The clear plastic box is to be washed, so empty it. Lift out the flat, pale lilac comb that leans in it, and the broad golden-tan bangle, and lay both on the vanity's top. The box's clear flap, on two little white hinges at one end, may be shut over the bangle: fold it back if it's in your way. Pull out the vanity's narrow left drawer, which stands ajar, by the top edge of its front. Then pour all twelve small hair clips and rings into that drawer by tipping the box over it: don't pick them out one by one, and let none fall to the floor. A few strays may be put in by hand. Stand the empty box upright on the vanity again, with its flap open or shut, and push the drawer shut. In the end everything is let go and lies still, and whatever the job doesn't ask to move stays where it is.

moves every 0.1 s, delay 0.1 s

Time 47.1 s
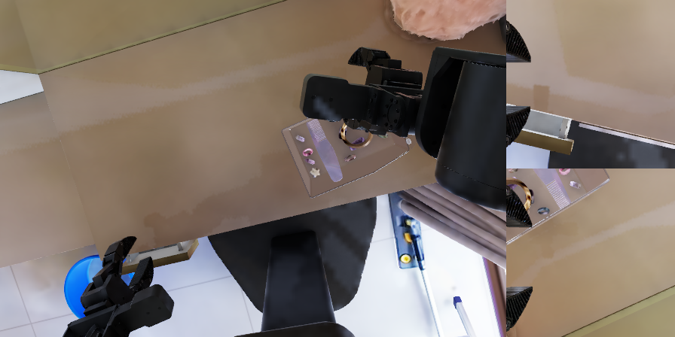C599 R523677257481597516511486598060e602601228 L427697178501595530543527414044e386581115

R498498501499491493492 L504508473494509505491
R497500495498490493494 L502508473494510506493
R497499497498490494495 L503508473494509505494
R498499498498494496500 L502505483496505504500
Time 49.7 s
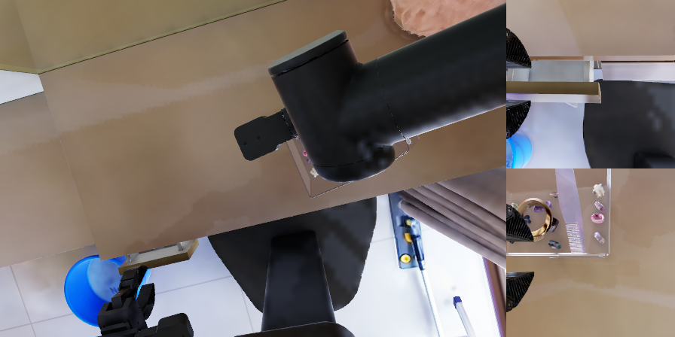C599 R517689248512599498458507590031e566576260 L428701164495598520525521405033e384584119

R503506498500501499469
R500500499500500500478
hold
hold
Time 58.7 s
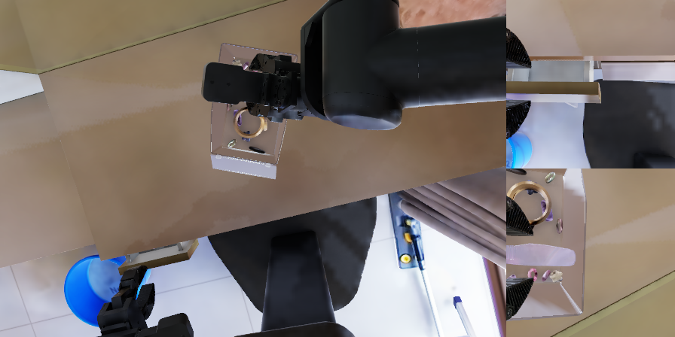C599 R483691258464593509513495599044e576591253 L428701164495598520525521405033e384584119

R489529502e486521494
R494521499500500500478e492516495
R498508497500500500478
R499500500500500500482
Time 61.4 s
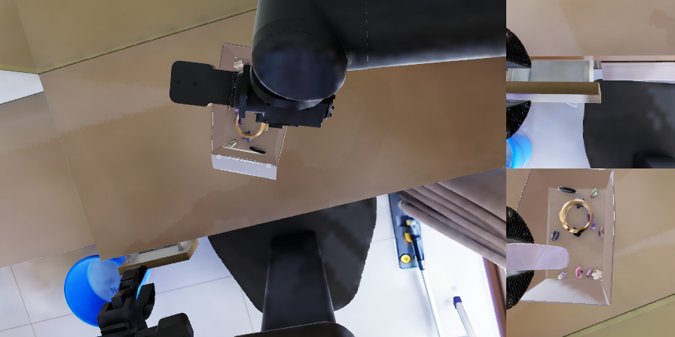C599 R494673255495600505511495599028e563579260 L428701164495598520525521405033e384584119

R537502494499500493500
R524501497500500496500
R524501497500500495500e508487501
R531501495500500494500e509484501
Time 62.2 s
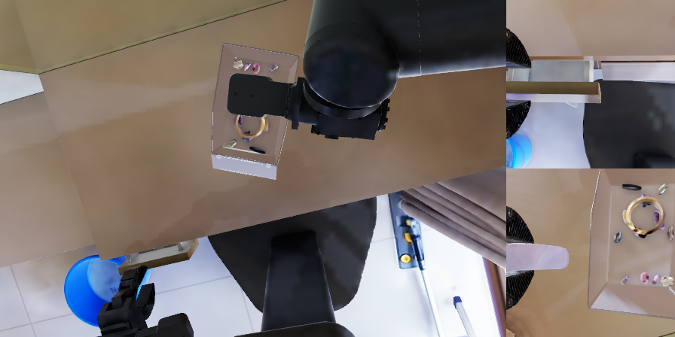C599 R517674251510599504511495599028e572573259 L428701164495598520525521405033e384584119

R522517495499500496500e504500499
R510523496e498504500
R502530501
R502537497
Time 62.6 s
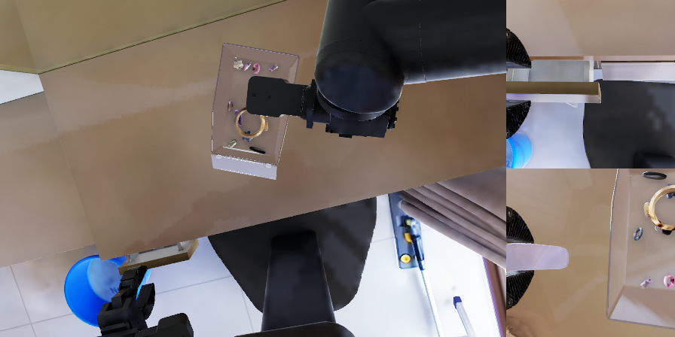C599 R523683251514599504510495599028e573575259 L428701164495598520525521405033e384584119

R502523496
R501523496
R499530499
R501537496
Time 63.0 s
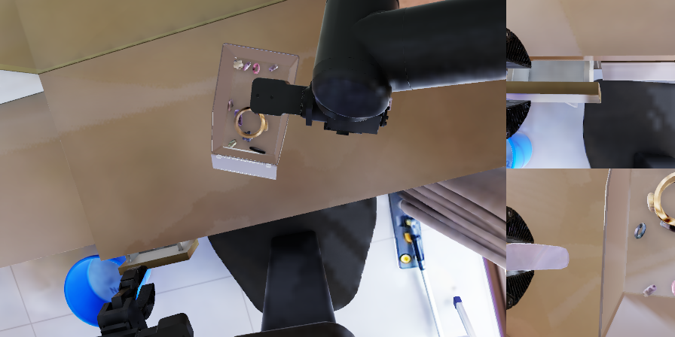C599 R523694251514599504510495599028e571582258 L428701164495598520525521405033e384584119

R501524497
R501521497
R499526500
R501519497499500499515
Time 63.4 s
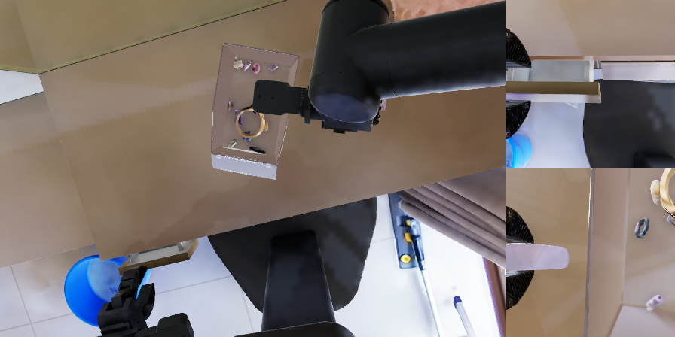C599 R523705251514599504510495599028e568588256 L428701164495598520525521405033e384584119

R501506497499500499515
R499500500500500500512
R500500500500501500505
hold
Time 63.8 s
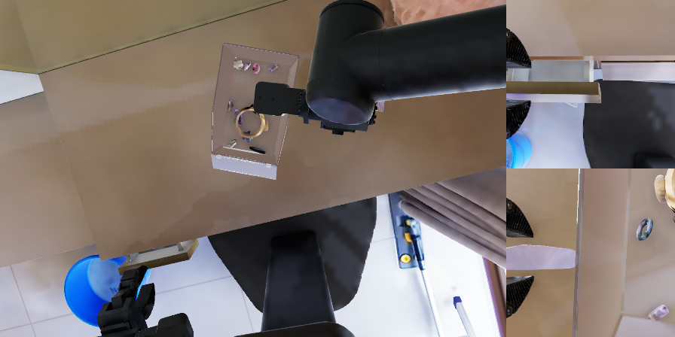C599 R524708250515599503510496599041e567590256 L428701164495598520525521405033e384584119

hold
hold
R489481498499501505507
R479461496498501510507
R472449499498501513511
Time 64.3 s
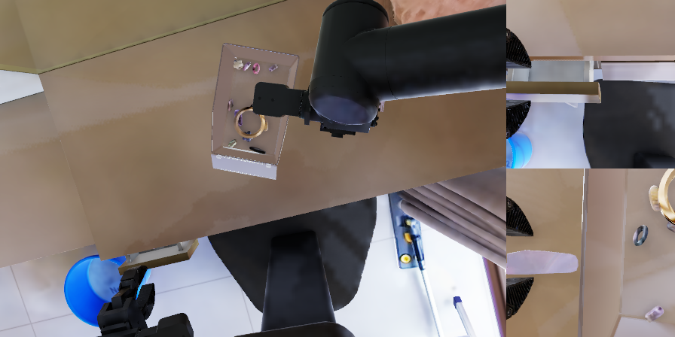C599 R521704248511599501511498599044e570588256 L428701164495598520525521405033e384584119

R471447497498502513508
R471447497498502513512e522484497
R471447498498502513509e520487496
R482468499498501507506
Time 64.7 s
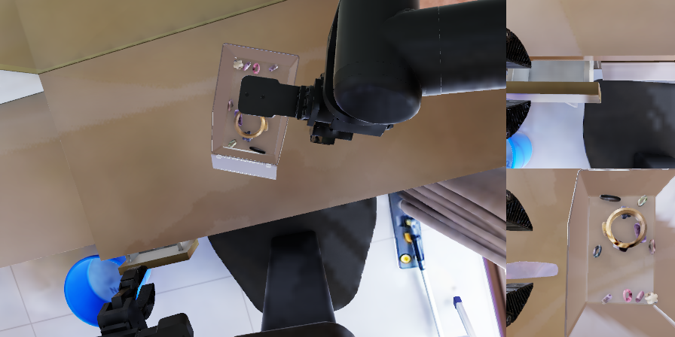C599 R510683247493600497514504599056e578579256 L428701164495598520525521405033e384584119

R494489501
hold
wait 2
R485501496500500502506
R470502493499501503506
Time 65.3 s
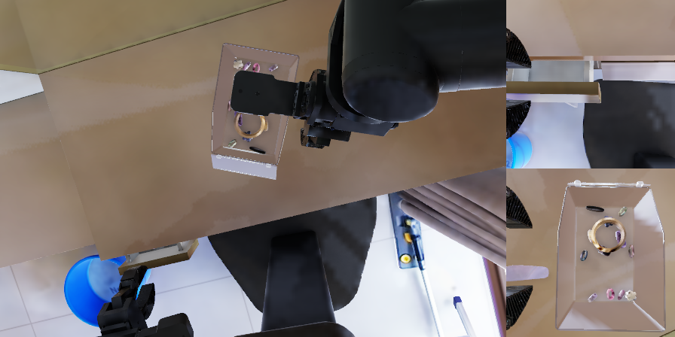C599 R506677247489599496514505599060e580578256 L428701164495598520525521405033e384584119

R465502493499501504505
R479501497
R483501497500500502507
R481502497500500502506
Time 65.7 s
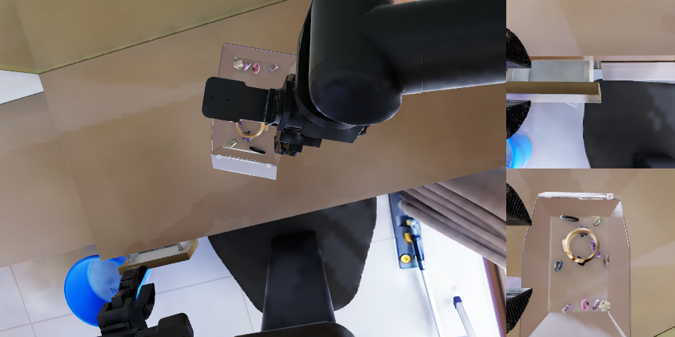C599 R495678244484599495515507599066e573580258 L428701164495598520525521405033e384584119

R481501496499501502505
R485501497
R487501498500500502500e494508499
R490501498e497508499
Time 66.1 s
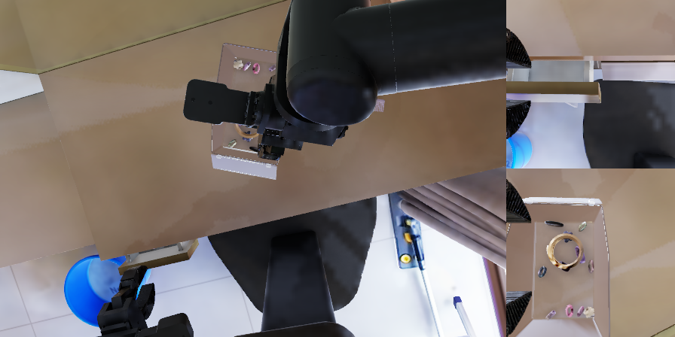C599 R489678243482598495515508599071e568582258 L428701164495598520525521405033e384584119

R492501498
R492500499
R492500499500501501500
R492501499
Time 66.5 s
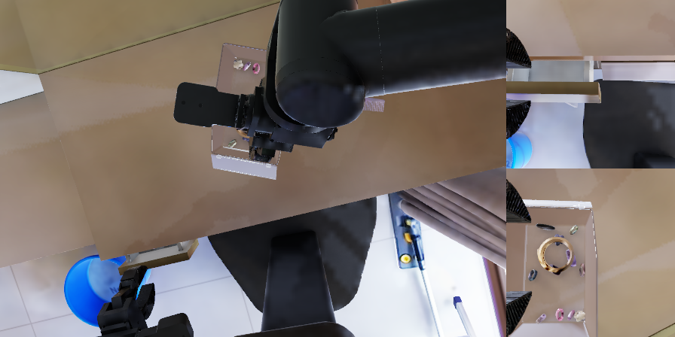C599 R486678242481598495515508599071e567583258 L428701164495598520525521405033e384584119

R494501499
R497500499
hold
hold
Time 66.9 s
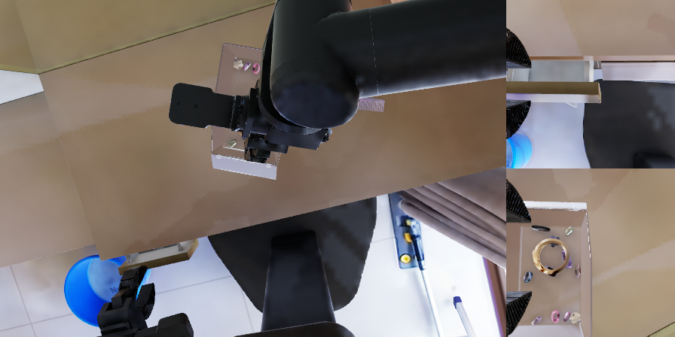C599 R485679242481598495515508598071e565584258 L428701164495598520525521405033e384584119

hold
R496515499
R494529498
R496529495
R496529496
R494533497499501501500
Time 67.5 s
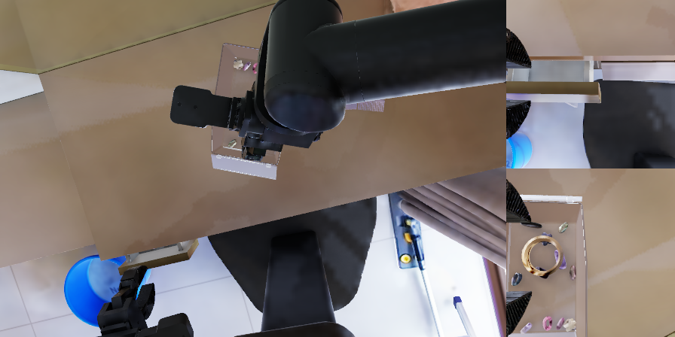C599 R482689242480598495516508598071e563590256 L428701164495598520525521405033e384584119

R495537495e493525490
R498525496
R497523495
R494528498
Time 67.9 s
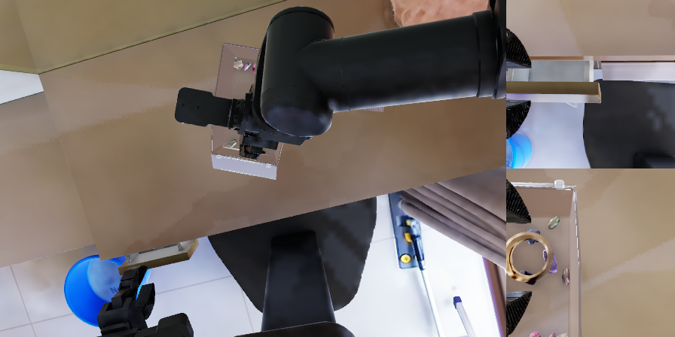C599 R479701242479598495516509598071e560597254 L428701164495598520525521405033e384584119

R498521496500500499479
R501508497500500499479
R500501500500500500484
R500500500500500500492
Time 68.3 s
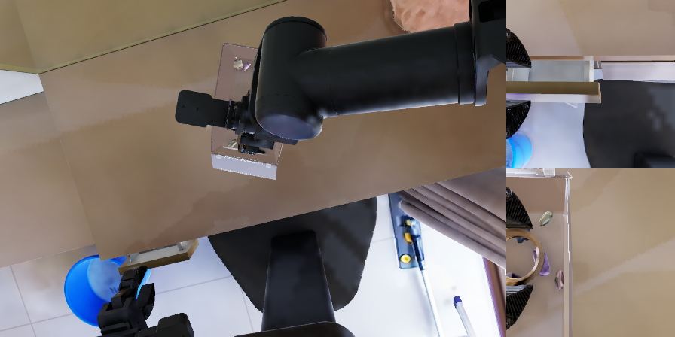C599 R479706241480598495516509598059e558599253 L428701164495598520525521405033e384584119

R500500500500500500492
R500500500500500500492
R503489501
R505478502
R507459505
R509447505
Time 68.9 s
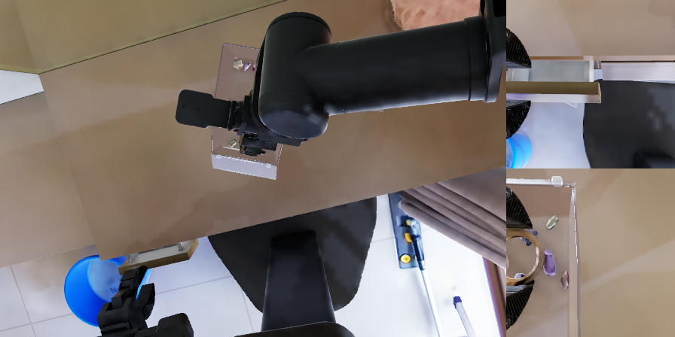C599 R481698240480598494517510598059e561596254 L428701164495598520525521405033e384584119

R509442508e521481505
R510443508e520481504
R504465505
R500488505
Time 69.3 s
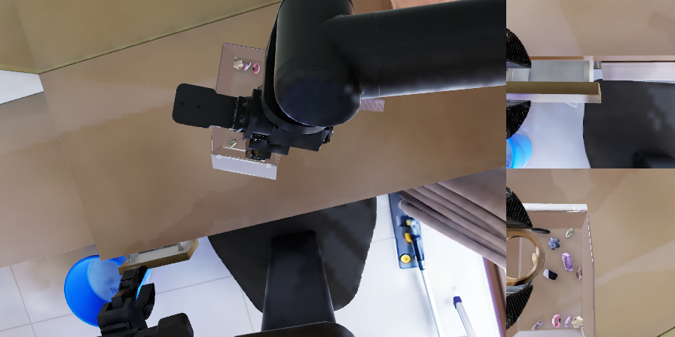C599 R485678242479598495517509598059e568589256 L428701164495598520525521405033e384584119

hold
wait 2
R512500495
R523500491
R531500488
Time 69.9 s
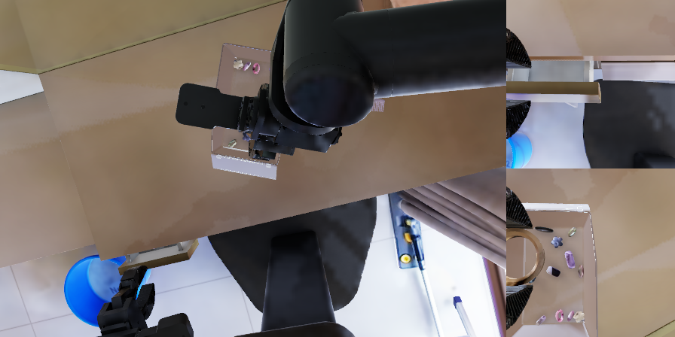C599 R488677241480598495516509598059e571588255 L428701164495598520525521405033e384584119

R533500486
R534501485
R522501489
R521504489
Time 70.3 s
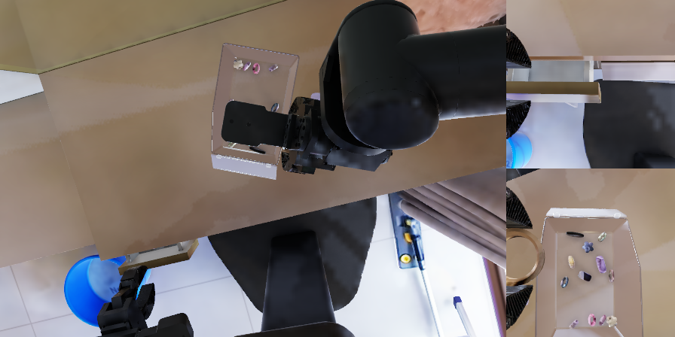C599 R501677236480598495516508598059e584588251 L428701164495598520525521405033e384584119

R527508488
R528509487
R516519490e514512485
R507531495e505519488
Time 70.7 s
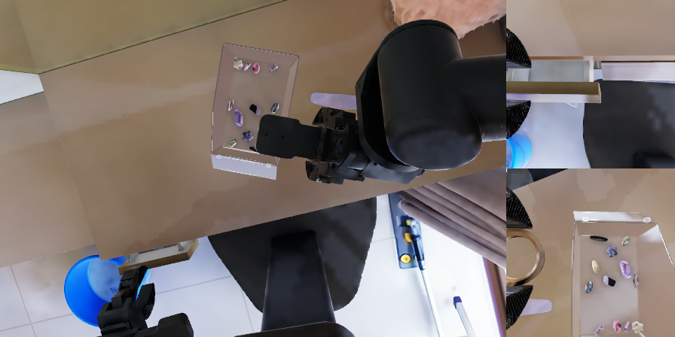C599 R510681233479598496516508598059e592588246 L428701164495598520525521405033e384584119

R505534493
R503534495
R501536496
R501537496
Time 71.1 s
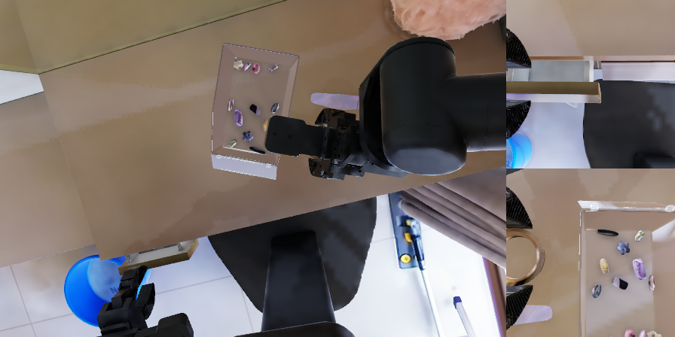C599 R511694233479598496516508598059e593595242 L428701164495598520525521405033e384584119

R501525495
R501523496
R499528499
R501520497499500500514e497512494
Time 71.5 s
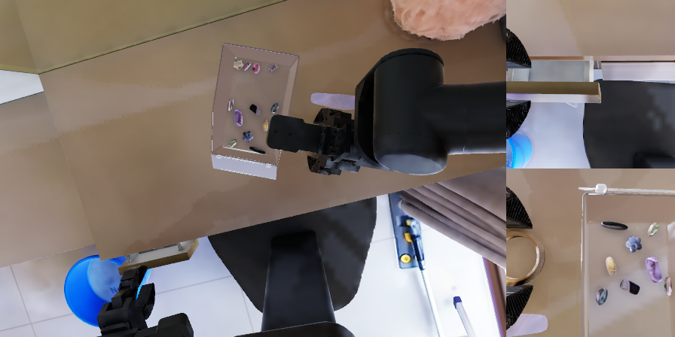C599 R511707233479598495516508598059e591599241 L428701164495598520525521405033e384584119

R501507496499500500514e500507495
R499500499500500500512
R500500500500500500505
hold
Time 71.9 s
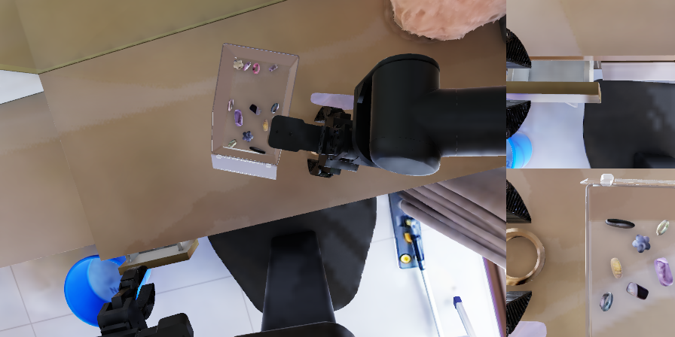C599 R512709232479598495516509598071e590601240 L428701164495598520525521405033e384584119

hold
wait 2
R503479499500500501500
R506458499501500503500
R515448502503500508500
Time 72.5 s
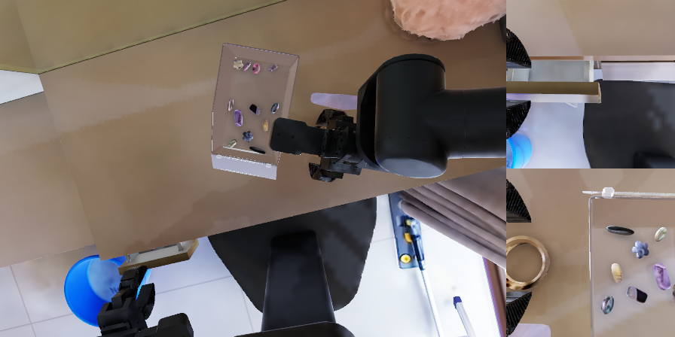C599 R513701230478597494516510598071e597596237 L428701164495598520525521405033e384584119

R524448499503500511500
R530449496502500511500
R529449495502500512500
R518470498501501507500
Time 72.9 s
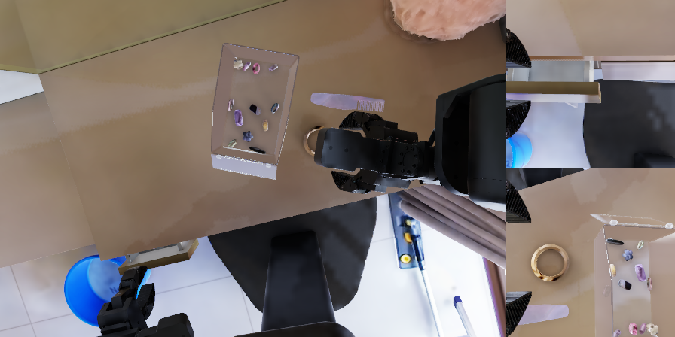C599 R523680230461592497514509599071e613582227 L428701164495598520525521405033e384584119

R507491498
hold
hold
hold
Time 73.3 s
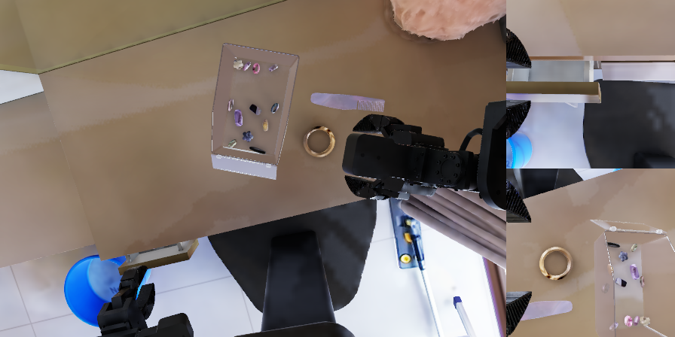C599 R524677229460592498515509599071e619576220 L428701164495598520525521405033e385586119

hold
L501512503
L502525505
L502533506
L501535505
L501530503
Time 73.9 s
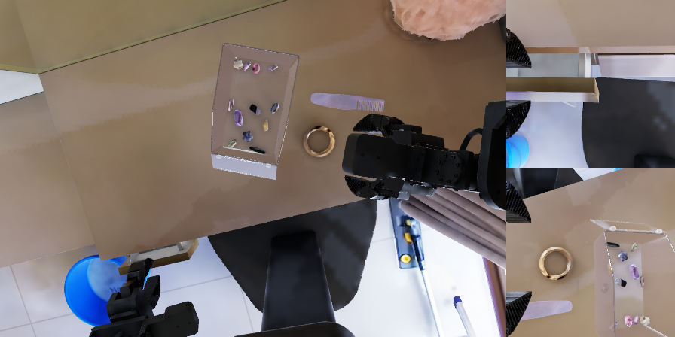C599 R524677229460592498515509598071e619576220 L428711165495598520525521405033e388591118

L503522493497500499500
L506518484493500498500
L509512474490500497495
L513508459487499496495
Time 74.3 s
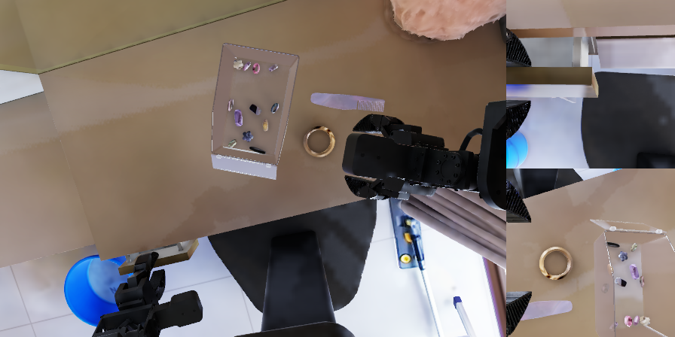C599 R524677229460592498515509598071e619576220 L428720164495599516525517405034e392596117

L513504461489499496495
L515500453490499496505
L516499447490500497500
L517501444490500497500
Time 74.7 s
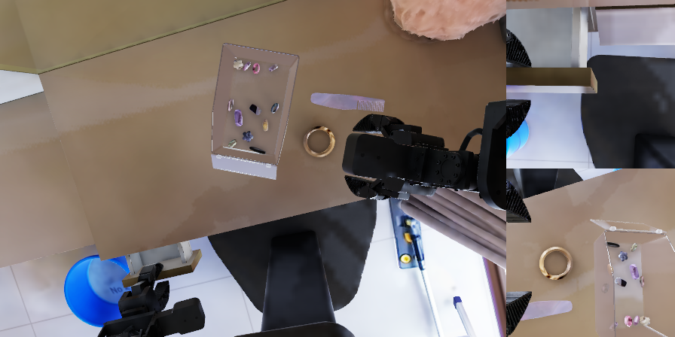C599 R524677229460592498515509598071e619576220 L431720155497600510525510404032e392595117

L517504445492500497500
L517503444493499497500
L518500439492499498500
L519498438492499498500
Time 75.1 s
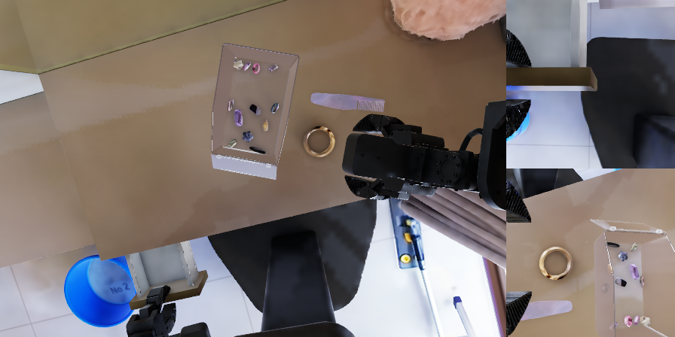C599 R524677229460592498515509598071e619576220 L435720140498600506525507403031e394592113

L519498439493499498500
L517500445494500498500
L514502456494500498500
L513500461494499498500
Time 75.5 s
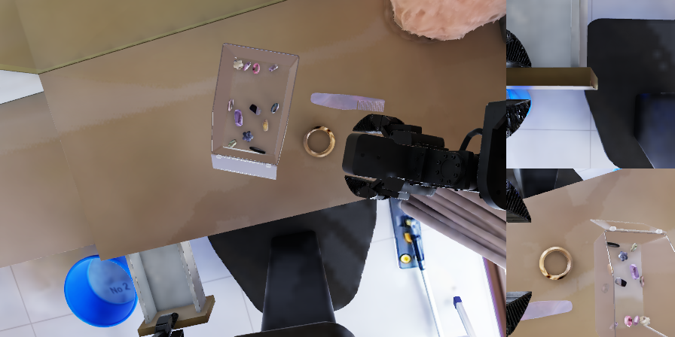C599 R524677229460592498515509598071e619576220 L438720126498600504525504403031e396589109

L512498465496499498500
L512497464495499498500
L512499465494499498500
L511501470495499498500
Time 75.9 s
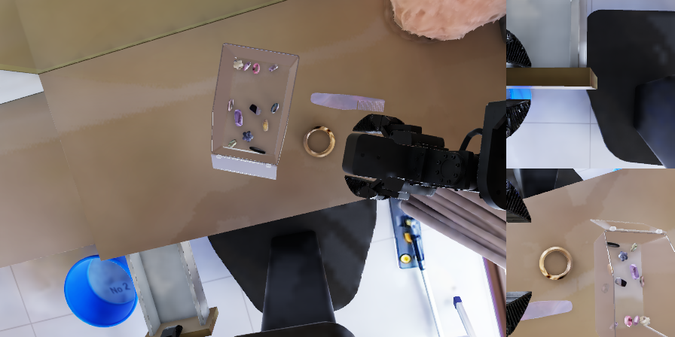C599 R524677229460592498515509598071e619576220 L440720121498600504525505403031e398589107

L510501472496500498500
L509498474496500498500
L509496474495499498500
L509498474495499498500
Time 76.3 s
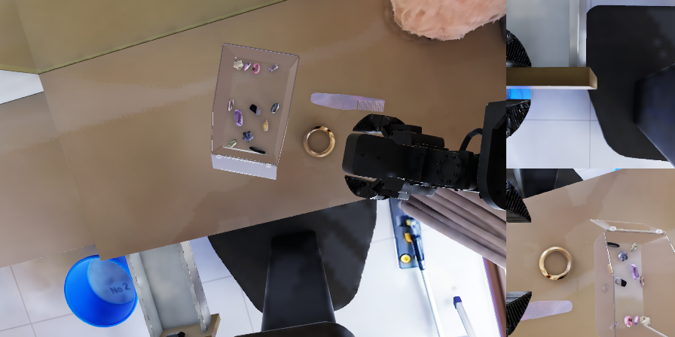C599 R524677229460592498515509598071e619576220 L441721117499600505525505403031e399588106

L509500474495499498500
L509500477495499498500
L508498480496499498500
L507496482496499499500
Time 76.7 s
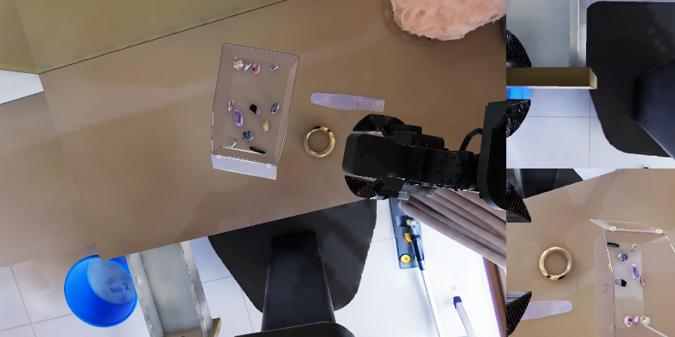C599 R524677229460592498515509598071e619576220 L441721115499600504525504403031e399588106

L507498483496500499500
L500500500500500500500
hold
hold
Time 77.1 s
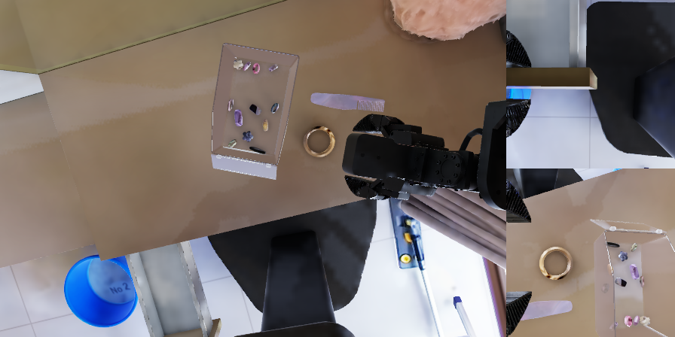C599 R524677229460592498515509598071e619576220 L441721115499600504525505403030e400588105

L501500498
L501500498
L501500498
L501500498
L501500498
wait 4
L501477503500500500514
L502455508500499499500
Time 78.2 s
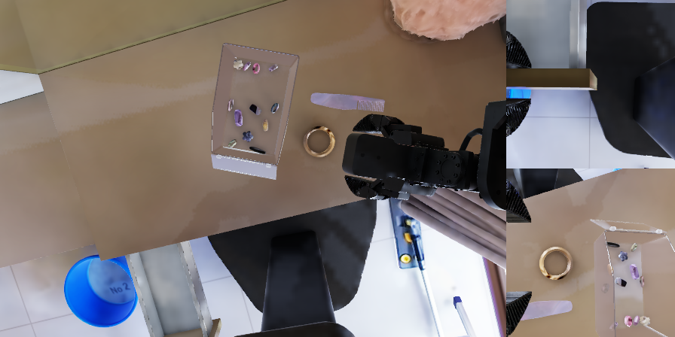C599 R524677229460592498515509598071e619576220 L441719115499600504526504403031e398586106

L505455525505495495500
L506465540510491491494
L507470547512490489491
L508471548512490489493
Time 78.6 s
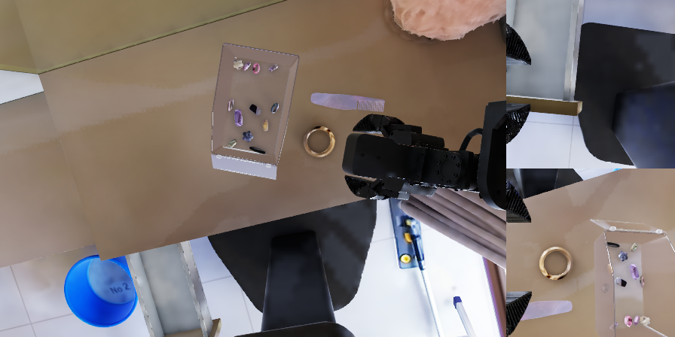C599 R524677229460592498515509598071e619576220 L444702127509599514537510408036e388575111

L508471549512490489500
L508472549512490489500
L506477543511491490500
L505481537510492491500
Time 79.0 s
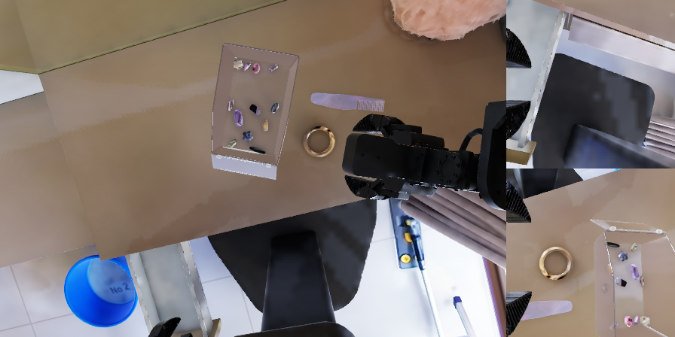C599 R524677229460592498515509598071e619576220 L448692144520593530551516416034e381568118

L505484532508493493500
L505486533508493493500
L506486536509492492500
L504488532508493493500
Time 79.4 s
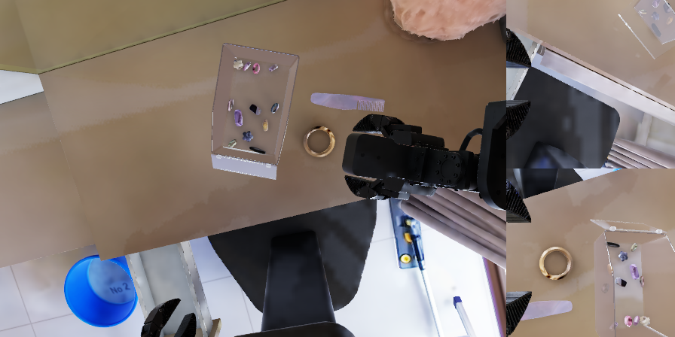C599 R524677229460592498515509598071e619576220 L451685159528585545564518425034e379566122

L503491532508493493500
L504492536509492492500
L503493534509493494500
L504495533509493494500
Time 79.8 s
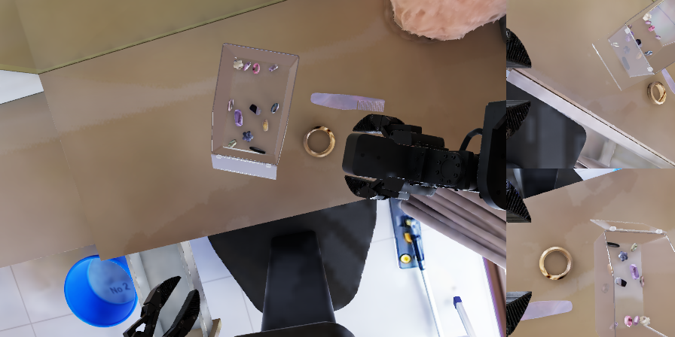C599 R524677229460592498515509598071e619576220 L453682171532576556573518434034e380568120

L505496536509492492500
L504497533508493493500
L504497534509493493500
L505497537510491492500
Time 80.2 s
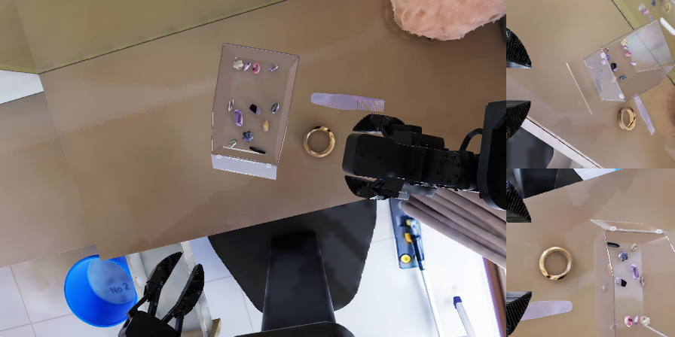C599 R524677229460592498515509598071e619576220 L456680184533566567582515444034e385574115

L504498534508492493500
L504498534508493493500
L505497537510492492500
L504497533509493493500
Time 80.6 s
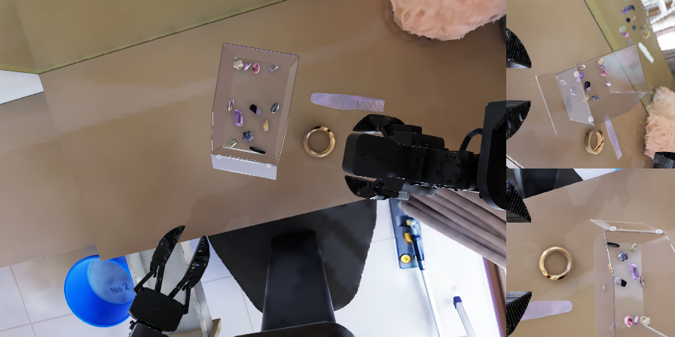C599 R524677229460592498515509598071e619576220 L458680196532556577588512454034e392583110

L505498533508493493500
L505497537509492492500
L505497533508492493500
L505497533508492493500
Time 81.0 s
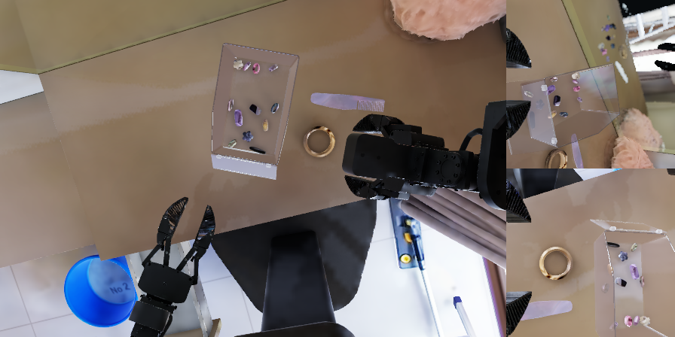C599 R524677229460592498515509598071e619576220 L460679209529543585594506465034e401594108

L505497534509492492500
L504497532508493493500
L503499519505496497500
L503498516504497497500
